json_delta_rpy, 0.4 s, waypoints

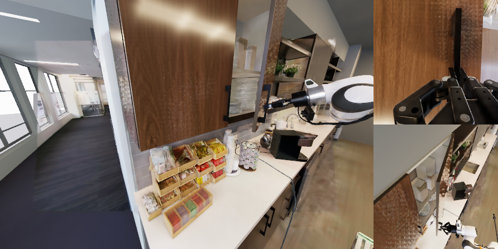R 512 28 753, 88 34 -33, -37 93 -3, 10. Camera 156 757 856, 83 -48 -29, -50 -87 -2

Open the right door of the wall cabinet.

{"arm": {"position": {"x": -58.7, "y": -33.0, "z": -0.3}, "rotation": {"roll": 1.6, "pitch": -0.7, "yaw": 7.3}, "grip": 0.00}}
